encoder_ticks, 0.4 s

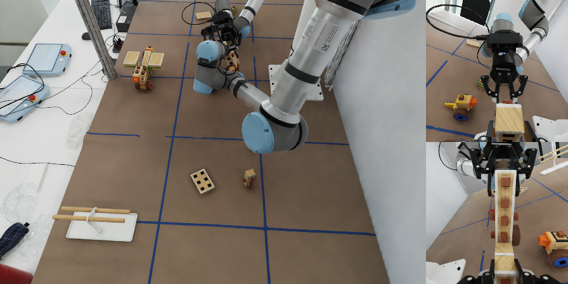R joints 30 -59 74 6 129 30, 337 -29 149, -20 87 -46, 92 1 -39, 32. L joints -39 -121 -85 -172 -139 -29, 372 61 234, -24 -80 -55, -92 1 39, 45. Camera 385 1124 1007, 2 -57 -82, -100 -4 0
2391,1372,2889,2121,3517,2388,32,1606,667,1075,95,468,1716,45

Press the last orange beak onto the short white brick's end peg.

2391,1372,2889,2121,3517,2387,0,1612,663,1080,97,474,1718,5
